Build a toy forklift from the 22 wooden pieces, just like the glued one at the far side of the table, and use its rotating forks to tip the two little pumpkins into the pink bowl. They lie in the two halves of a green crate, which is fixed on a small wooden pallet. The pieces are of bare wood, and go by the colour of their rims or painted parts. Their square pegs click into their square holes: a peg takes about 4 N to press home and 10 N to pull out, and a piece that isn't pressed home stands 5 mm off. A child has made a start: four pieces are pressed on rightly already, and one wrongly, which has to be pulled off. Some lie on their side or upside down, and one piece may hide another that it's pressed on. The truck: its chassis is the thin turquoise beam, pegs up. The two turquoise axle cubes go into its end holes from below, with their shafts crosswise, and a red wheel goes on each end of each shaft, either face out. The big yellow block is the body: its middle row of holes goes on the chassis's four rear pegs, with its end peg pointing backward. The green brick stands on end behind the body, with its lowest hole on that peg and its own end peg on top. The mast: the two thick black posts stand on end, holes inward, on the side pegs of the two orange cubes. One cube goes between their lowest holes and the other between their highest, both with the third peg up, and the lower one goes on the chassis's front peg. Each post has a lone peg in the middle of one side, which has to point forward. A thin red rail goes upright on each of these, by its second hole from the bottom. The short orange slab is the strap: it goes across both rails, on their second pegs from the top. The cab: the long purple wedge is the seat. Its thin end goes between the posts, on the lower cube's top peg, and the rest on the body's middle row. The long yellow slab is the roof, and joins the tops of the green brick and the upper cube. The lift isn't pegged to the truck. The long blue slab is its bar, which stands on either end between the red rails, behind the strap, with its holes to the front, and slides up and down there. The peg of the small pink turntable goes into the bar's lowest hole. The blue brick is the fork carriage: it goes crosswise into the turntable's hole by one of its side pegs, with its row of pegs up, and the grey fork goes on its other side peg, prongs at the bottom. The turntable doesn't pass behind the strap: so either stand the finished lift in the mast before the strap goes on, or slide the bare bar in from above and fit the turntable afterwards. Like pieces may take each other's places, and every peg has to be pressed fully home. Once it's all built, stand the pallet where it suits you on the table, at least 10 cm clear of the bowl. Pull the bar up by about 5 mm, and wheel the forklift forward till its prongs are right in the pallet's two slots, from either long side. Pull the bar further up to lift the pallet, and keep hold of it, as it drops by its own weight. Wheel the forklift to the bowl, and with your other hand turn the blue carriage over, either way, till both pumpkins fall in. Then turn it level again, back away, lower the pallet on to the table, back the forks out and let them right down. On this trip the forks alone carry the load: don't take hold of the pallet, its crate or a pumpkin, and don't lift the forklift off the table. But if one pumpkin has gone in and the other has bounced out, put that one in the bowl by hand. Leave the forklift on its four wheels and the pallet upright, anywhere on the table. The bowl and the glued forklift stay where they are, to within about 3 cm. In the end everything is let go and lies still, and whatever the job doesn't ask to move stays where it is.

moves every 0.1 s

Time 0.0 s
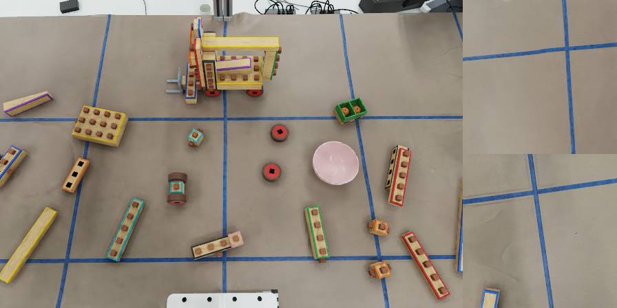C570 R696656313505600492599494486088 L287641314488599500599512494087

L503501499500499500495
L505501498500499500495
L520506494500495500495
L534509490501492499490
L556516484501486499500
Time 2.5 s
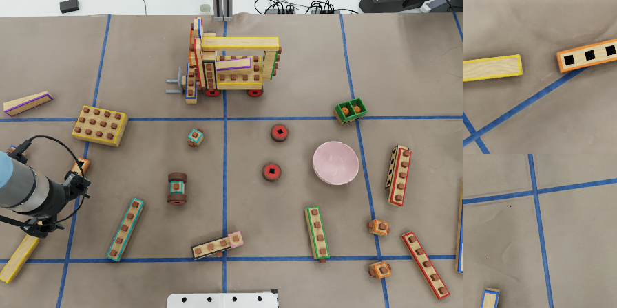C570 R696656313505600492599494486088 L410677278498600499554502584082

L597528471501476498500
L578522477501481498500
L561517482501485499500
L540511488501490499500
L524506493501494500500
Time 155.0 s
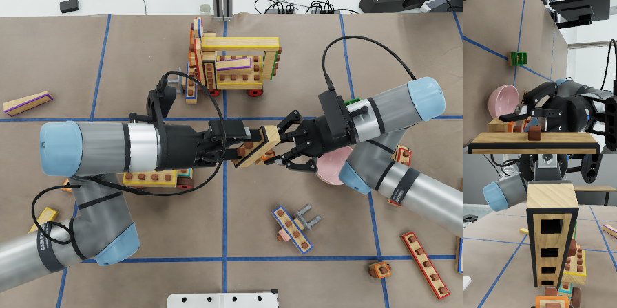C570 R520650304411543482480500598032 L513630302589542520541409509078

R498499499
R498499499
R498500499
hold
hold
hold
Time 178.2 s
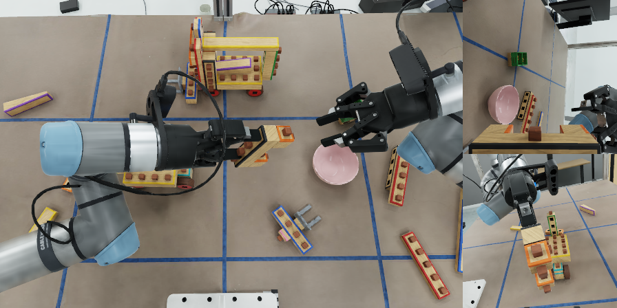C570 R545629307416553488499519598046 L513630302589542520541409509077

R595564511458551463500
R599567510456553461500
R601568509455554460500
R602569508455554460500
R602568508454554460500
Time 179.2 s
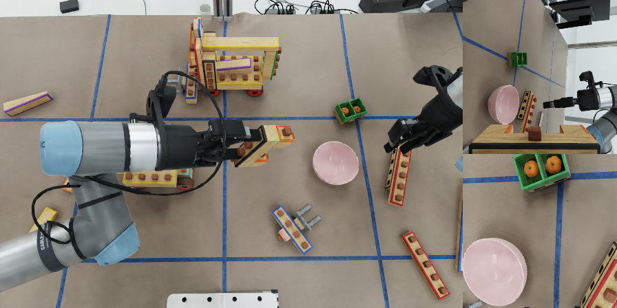C570 R604671314475594477597525497046 L513630302589542520541409509077

R567542502470537473500
R550530501477528480500
R532519501486518487500
R519511501491510492500
R511505501495506496500
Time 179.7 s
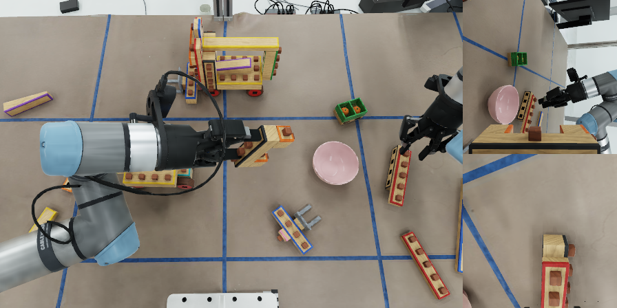C570 R618680314485591462594502467046 L513630302589542520541409509077

R507503501498503498500
R504501500
R503501500
R502500500
R502500500
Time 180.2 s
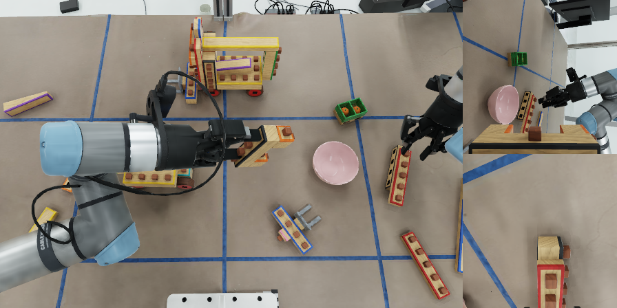C570 R619680315486591461594500465046 L513630302589542520541409509077

hold
hold
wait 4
R498505496 L499501500501501501490
R496510492 L499501500503503501490
R493522485 L498503499510508503490
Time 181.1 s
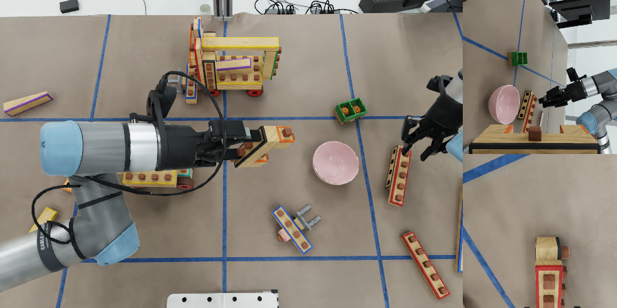C570 R620681314485591461594500465046 L513630302589542520541409508077

R491533479 L497504500517514504490
R493537482 L496507499529522507490
R495537486 L495508499538530509490
R497528491 L494510498546535511490
R498520495 L492512498551539512490
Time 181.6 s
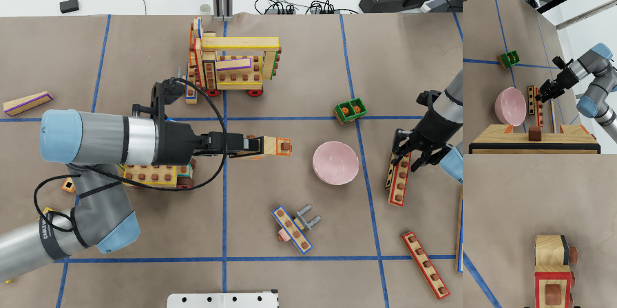C570 R618690310485591461594500465046 L511632301589545511546416470077

R499512497 L492512498553541512490
R499507498 L491513498554543513490
R499504499 L491514498555543513490
R499503499 L491514498555543513490
L491514498555543513490
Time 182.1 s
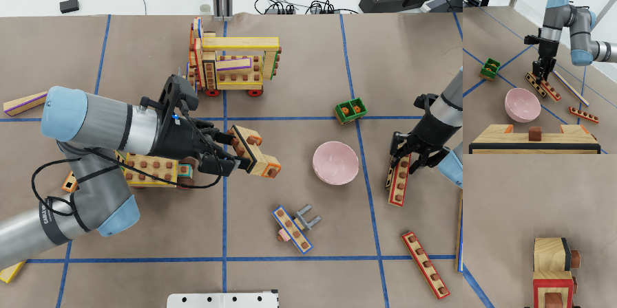C570 R618693309485591461594500465046 L509636300585553501532451419077

L492513498555544513490
L492511498555543513490
L492511498554543513490
L493510498548538512490
L493510498542533510490
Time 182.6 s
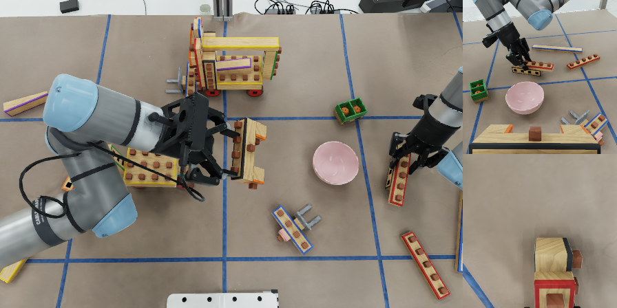C570 R617693309486591461594500465046 L506640300576565499493506400077

L495508498530524508490
L496505499521516505490
L498503499512510503490
L499501499507505502490
L499501499503503501490
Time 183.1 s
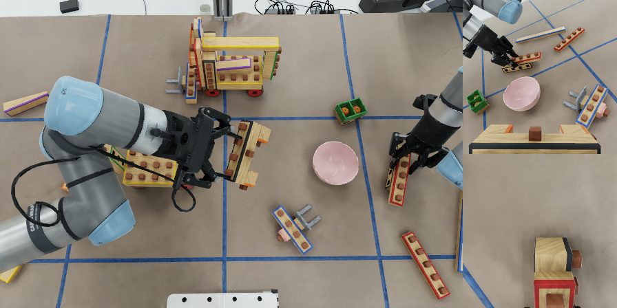C570 R617693309486591461594500465046 L505642299572570501471530409077

L500500500
hold
hold
hold
hold
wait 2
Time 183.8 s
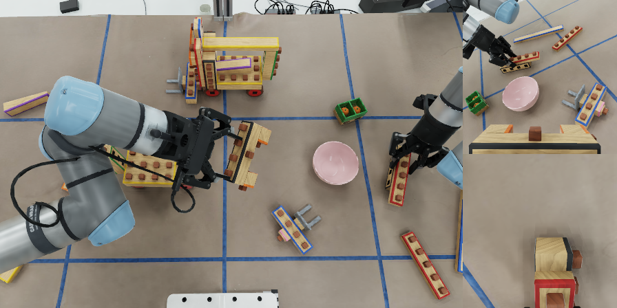C570 R617693309486591461594500465046 L505642299571570500470531410077

hold
hold
hold
hold
hold
R500500500500500500460
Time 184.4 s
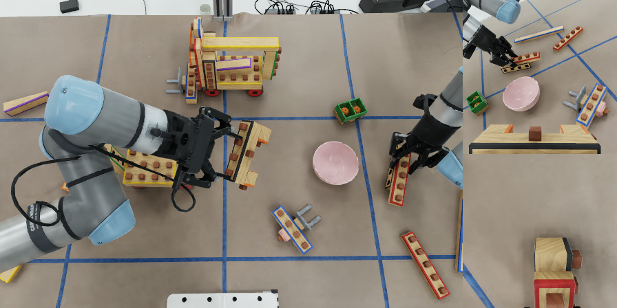C570 R617693309486591461594500465046 L505642299571570501470531410077

R500500500500500500460
R500500500500500500460
hold
R500500500500500500466
R500499500500500500469
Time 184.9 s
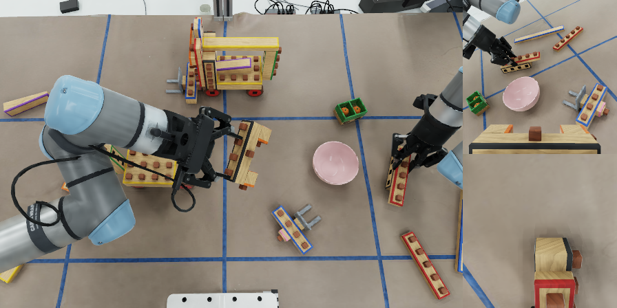C570 R617693309485591461594500465032 L505642299571570501470531410077

R500494500500500500469
R500488500500500500469
R499475500
R498464500
R487456498502500503490
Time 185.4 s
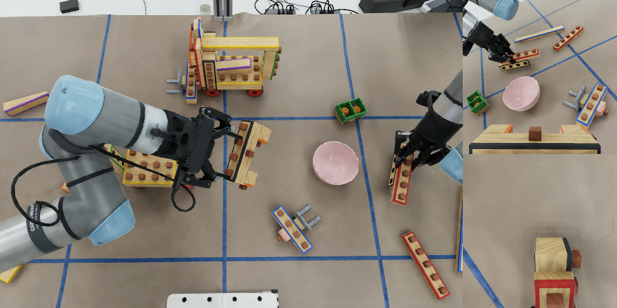C570 R617688309486591461594500465032 L505642300571570501470531410077

R476452497504499505490
R453455495508498510490
R433459493511497515490
R414464491515496519490
R400468488517495522490
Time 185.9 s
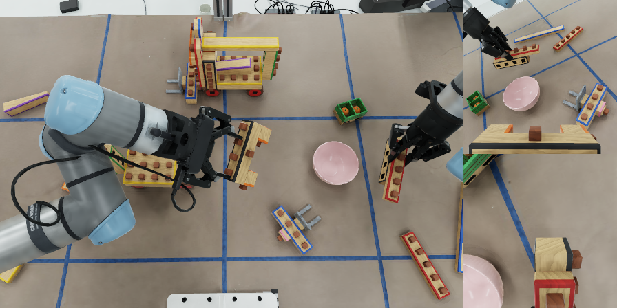C570 R603675308476592469594513468032 L505642299571570501470531410077

R392470486518494523490
R388471485519494524490
R386471485519494525490
R384471485519494526490
R383470485519494526490
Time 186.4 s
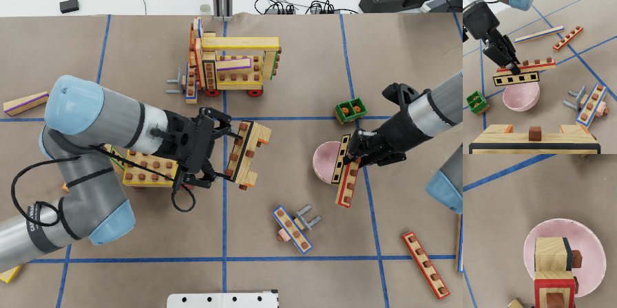C570 R570667305456588485589541479032 L505642299571570501470531410078

R383470485519494526490
R386471485518495525490
R390471486518495524490
R407476488515496520490
R423480490512496517490
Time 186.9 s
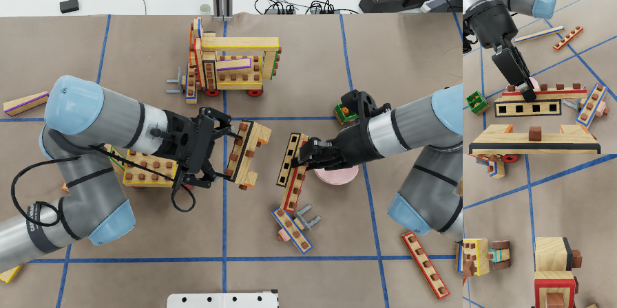C570 R540660301437578497577563493032 L505642299571570501470531410078

R447487492508498512490
R466492494505498508490
R480496496503499504490
R489498497
R494499498
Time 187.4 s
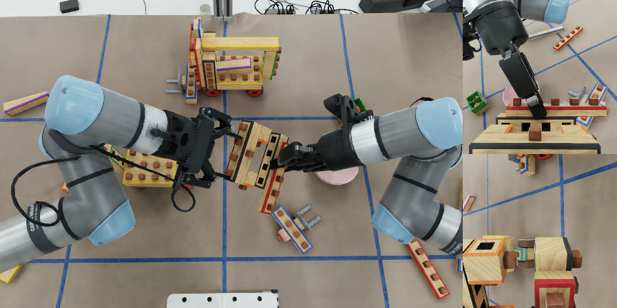C570 R527656299430571501571570499032 L505642299571570501470531410078

R497500499
R498500499
R498500499
hold
hold
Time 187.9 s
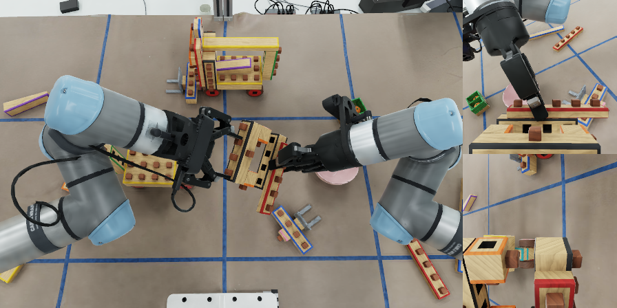C570 R527656299429571501571571499032 L505642299571570501470531410078

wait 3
R498497501501500501490
R496494501502499501490
R495493502
R495493501502498501490
R496495501
R498497501
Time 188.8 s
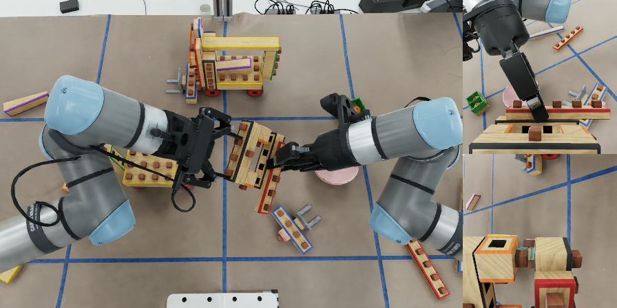C570 R525655299429570501570571501032 L505642299571570501470531410078

R499498501
R500498501
R501499501
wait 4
R500500500499502500490
R499499499498504500490
R499499499498503500490
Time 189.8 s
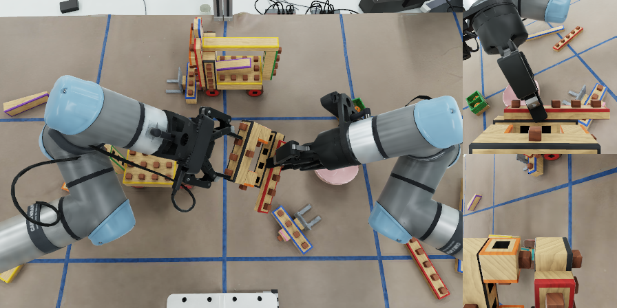C570 R525654300429570501570571501032 L505642299571570501470531410078

R498499499498503500490
R497499498
R497499499
R497499499
R497499499
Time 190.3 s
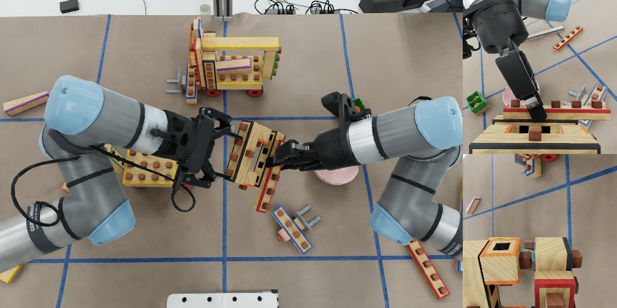C570 R525654300429570502570571498032 L505642299571570501470531410078

R496499499
R496500498
R496500498
R495500498
R496500498
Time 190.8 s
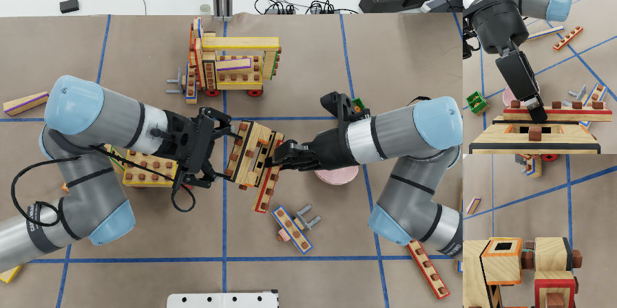C570 R524654300429570502570571498032 L505642299571570501470531410078

R496500498
R496499498
R496499498
R496498499
R496497499
R498498500
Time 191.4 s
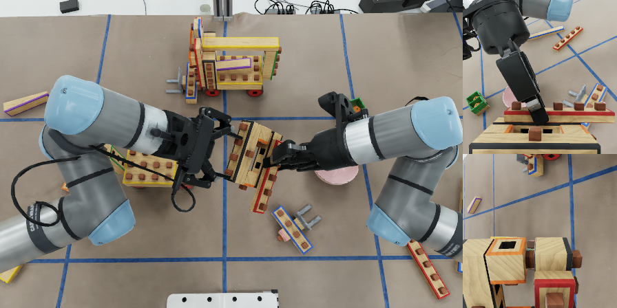C570 R523653299429570502570571498032 L505642299571570501470531410078

R499498500
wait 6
R499499500
R497498500
R496496500500499501490
R494495500
R494494500501499502490
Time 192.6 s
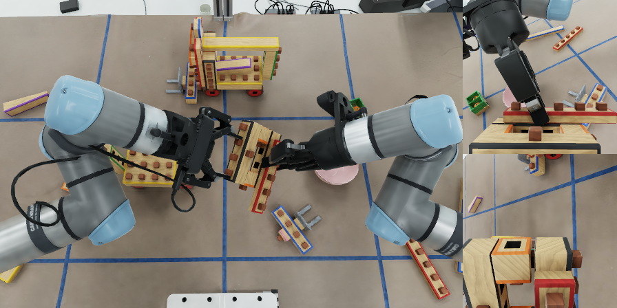C570 R522652299429570502570571498032 L505642299571570501470531410078

R494494500
R495496500
R495496500
R495496500
R496496500
R496496500
R496497499
R496497499
R496497499
R496497499
R496497499
R496497499
R496497499
R496497499
R496497499
R496497499
R496497499
R496497499
R498498500 L500500499500500500514
R500500500 L500500500500500500505
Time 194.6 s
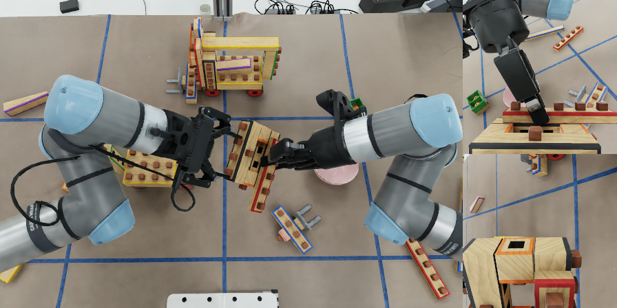C570 R522652299428570502570572499032 L505642300571570501470531410078

L500500500500500500505
L500500500500500500505
L494494500500500500505
R502502500 L488488500
R502502501 L478480500500498499500
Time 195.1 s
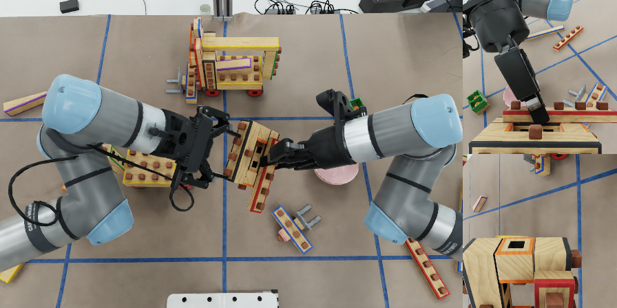C570 R521651299427569502569573500032 L504641300571570501471531410083

R502502500 L469474500499497499500
R502503501499501499490 L457472499498490499500
R502505502498502498490 L448473498496484500500
R505515507491507493490 L434474497494476500500
R509526513485512488490 L422476496493470500500
